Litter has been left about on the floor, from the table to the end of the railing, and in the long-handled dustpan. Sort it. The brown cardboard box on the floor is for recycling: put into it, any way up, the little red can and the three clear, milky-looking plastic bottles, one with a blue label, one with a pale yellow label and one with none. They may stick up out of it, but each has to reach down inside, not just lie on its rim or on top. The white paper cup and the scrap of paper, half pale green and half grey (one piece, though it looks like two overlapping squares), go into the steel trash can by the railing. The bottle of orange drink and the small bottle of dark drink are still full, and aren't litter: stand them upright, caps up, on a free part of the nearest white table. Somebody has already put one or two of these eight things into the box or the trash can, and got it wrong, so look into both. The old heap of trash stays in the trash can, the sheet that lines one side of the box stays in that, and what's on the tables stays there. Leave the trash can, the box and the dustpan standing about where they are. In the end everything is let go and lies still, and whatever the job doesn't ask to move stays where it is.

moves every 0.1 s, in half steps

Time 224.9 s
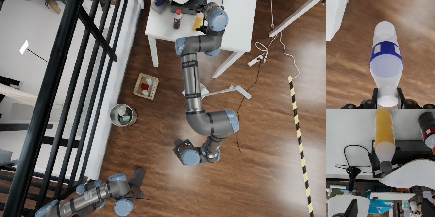C585 R560700415505565576400500507088 L338897079513587453598497521029

L541370623520538482490
L535404600515532486490
L537408608517534485490
L539410615517536485490
L545404628519540484490
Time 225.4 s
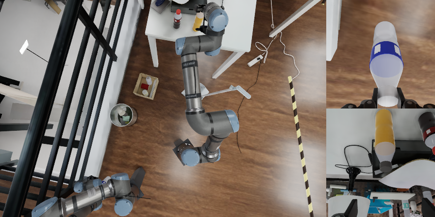C585 R560700415505565576400500507088 L343881095512590459599488503029

L548396641521544483490
L538418609516536487490
L541416613516536487490
L541414616516538487490
L545406628519542486490
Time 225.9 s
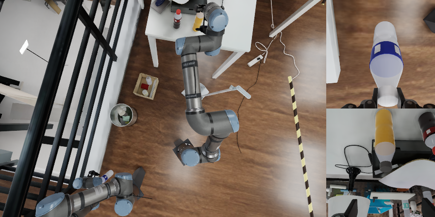C585 R560700415505565576400500507088 L349868113512593465596481481029

L548398641519546486490
L540420611517538490490
L541418613517538490490
L543416617517540490490
L546406630520544489490
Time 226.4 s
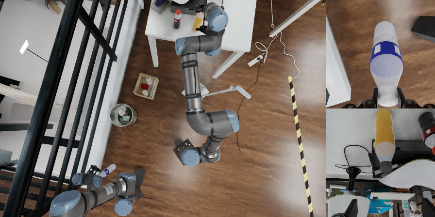C585 R560700415505565576400500507088 L355855131511595472589478460029

L550398639520548489490
L540420611516538491490
L539416612516538494490
L541414616516540494490
L545404628519544494490
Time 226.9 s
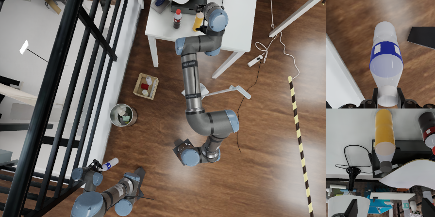C585 R560700415505565576400500507088 L362842149510597478577479440029

L548396641520548492490
L538418609516538494490
L541416613516538494490
L541412616515540496490
L544404630518544495490
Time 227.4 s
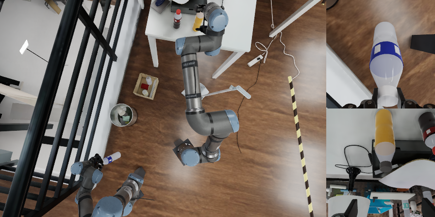C585 R560700415505565576400500507088 L368829168509598485562482423029

L548396641519548496490
L539418612517538497490
L541416613516540499490
L543412617516542499490
L546404630518546498490
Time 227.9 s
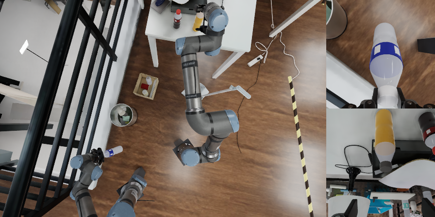C585 R560700415505565576400500507088 L374816186508599491543489410029

L548396641520550499490
L540418611516538499490
L541414613516540501490
L538420607514536500490
L538420607513538502490
